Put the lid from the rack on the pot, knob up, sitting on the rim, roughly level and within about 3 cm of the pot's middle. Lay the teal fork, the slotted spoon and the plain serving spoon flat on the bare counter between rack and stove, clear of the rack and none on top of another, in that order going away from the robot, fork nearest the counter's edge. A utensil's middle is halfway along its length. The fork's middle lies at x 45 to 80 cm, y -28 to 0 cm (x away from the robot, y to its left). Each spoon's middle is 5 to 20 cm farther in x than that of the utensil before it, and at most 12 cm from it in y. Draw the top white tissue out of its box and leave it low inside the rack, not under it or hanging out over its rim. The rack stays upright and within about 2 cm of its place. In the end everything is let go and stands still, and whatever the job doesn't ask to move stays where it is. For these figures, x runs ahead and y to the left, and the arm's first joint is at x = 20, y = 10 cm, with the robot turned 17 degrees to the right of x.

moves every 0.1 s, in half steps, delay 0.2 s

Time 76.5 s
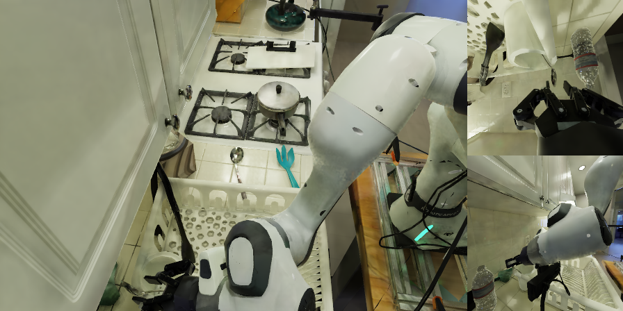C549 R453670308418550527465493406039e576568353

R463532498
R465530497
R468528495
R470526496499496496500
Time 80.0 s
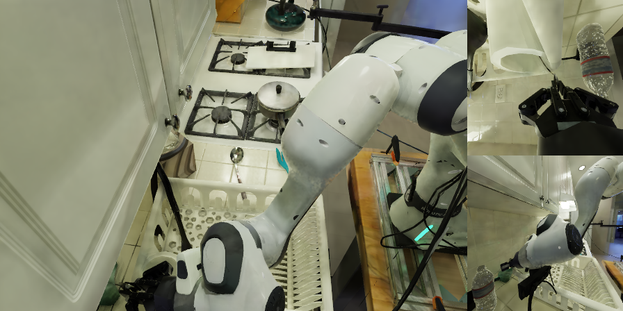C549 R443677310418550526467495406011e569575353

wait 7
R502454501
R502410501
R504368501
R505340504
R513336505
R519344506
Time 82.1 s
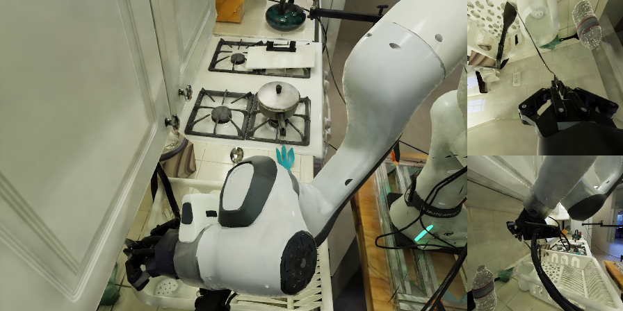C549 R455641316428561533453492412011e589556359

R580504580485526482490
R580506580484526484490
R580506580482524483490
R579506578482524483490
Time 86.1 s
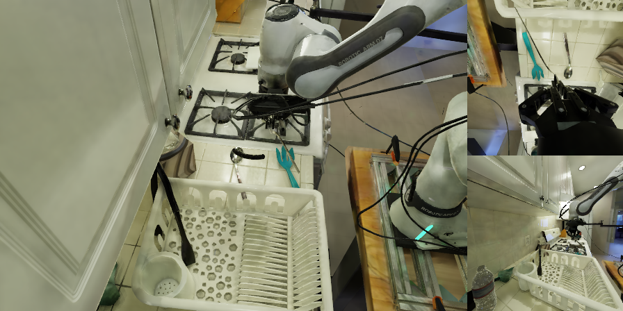C549 R528667423502600507400502509011e622544377

R468584550496512501490
R467592541496510499490
R464596536498508499490
R463600534498506499490
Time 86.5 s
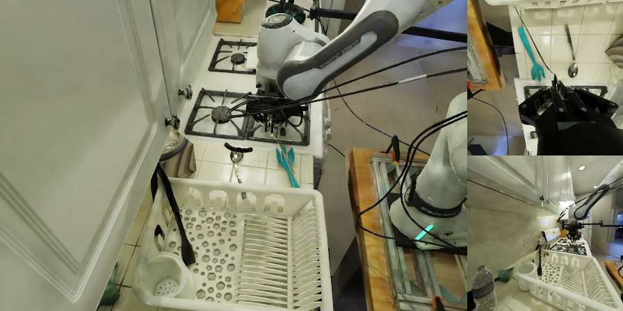C549 R528677428504600503401504516011e613546381

R464602526
R466598520
R469586517
R470570513
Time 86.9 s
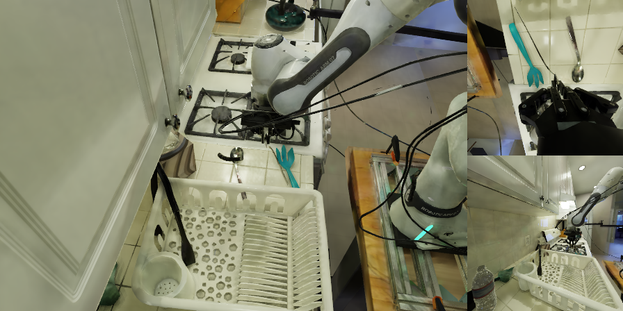C549 R527691429506600501402506518011e602550385

R470556515
R470544515
R471538517
R473532518
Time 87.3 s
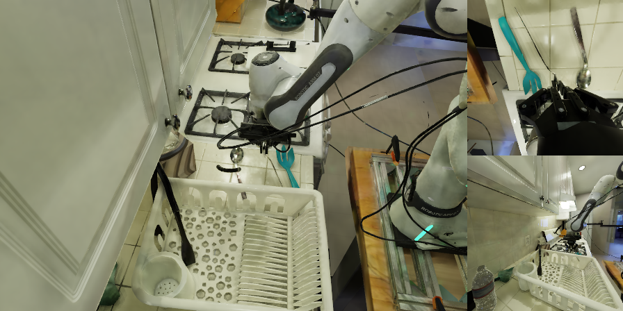C549 R526701429507600501402507518011e595554388

R475530519
R475522519
R475520517
R475520517
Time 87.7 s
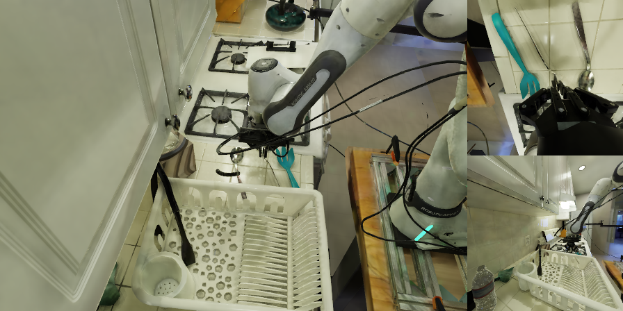C549 R526706429507600501402506518011e592556389

R475522517
R475520517
R475516517
R476512519
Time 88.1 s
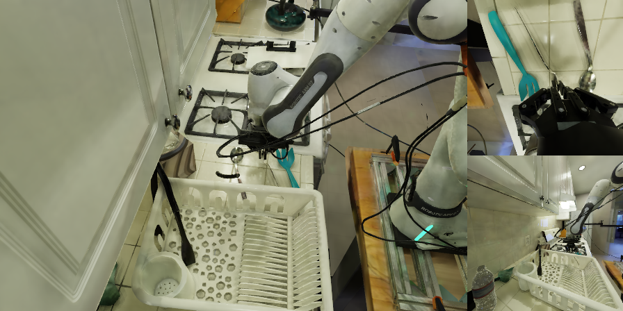C549 R526708429507600501402506518011e590557389

R476508519
R477506518
R482506517
R487506513
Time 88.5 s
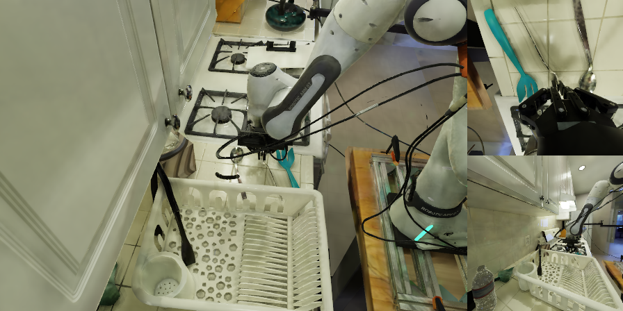C549 R525709429506600501402506518011e589558390

R495504509
R500502506
R503500503
R504498501
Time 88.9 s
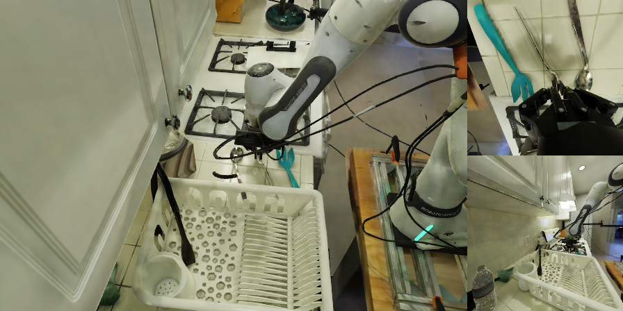C549 R522710430505600502402504518011e587559390

R504498499
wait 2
R503498497
R503498497
R503498497
R503498497
R503498497
R503498497500500500517
R503498497500500500517
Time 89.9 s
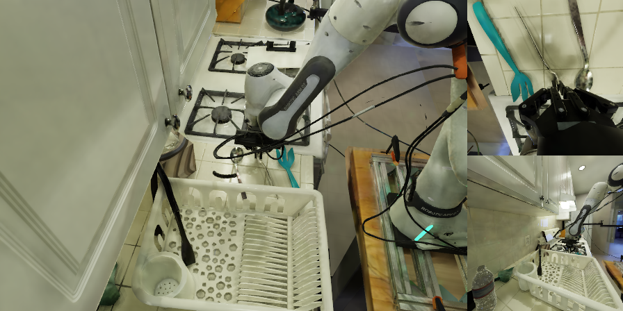C549 R523710431505600502402505519011e587559391

R503498499500500500516
R501498498500500500508
hold
hold
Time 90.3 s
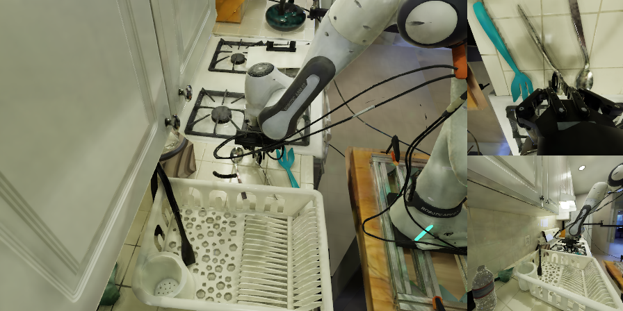C549 R523710431505600502402505519027e587559391

hold
hold
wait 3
R501460498
R501424498499498502500
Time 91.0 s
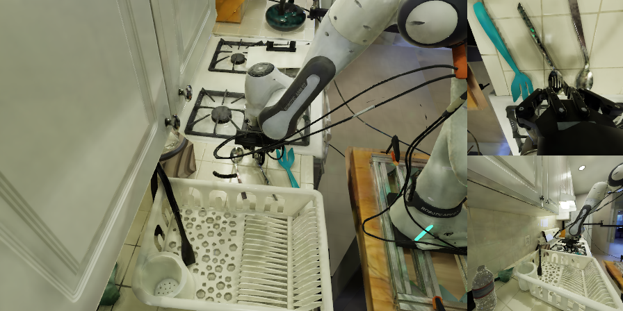C549 R523710431505600502402505519028e588559390

R499404496496488505505
R501396490491478508505
R503406486488466511511
R503418484485460514506
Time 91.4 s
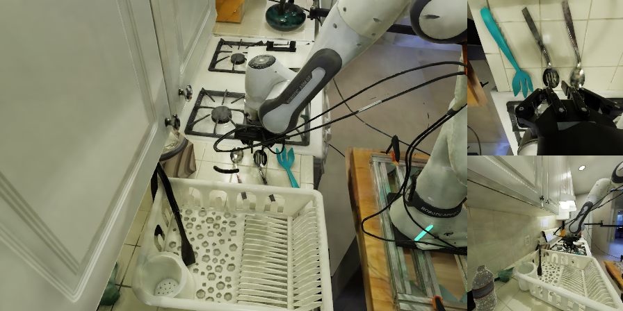C549 R521704431503600502402502517028e591557389

R499430483484456516511
R498436482483454518505
R491442482485454518510
R487444481487454519506
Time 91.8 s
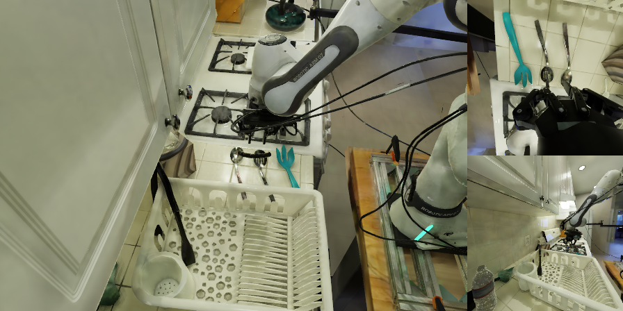C549 R519690429494600496400493496042e601551386

R483448482491454520509
R479450480495454521500
R475454481498456525507
R471458480500456525500
